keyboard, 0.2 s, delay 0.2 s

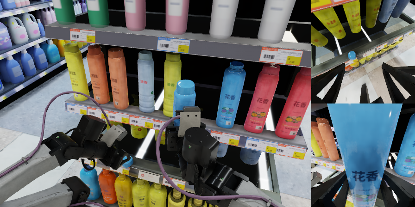R 79 405 526, -4 -3 100, 100 1 4, 56. L -131 591 580, 53 66 54, 72 -1 -69, 82. Camera 765, 0 55 84, 100 0 0

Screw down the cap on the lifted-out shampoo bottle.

R> d10 r14 w8 i1 e5 j1 x41 L> a3 f23 w19 i2 q3 l1
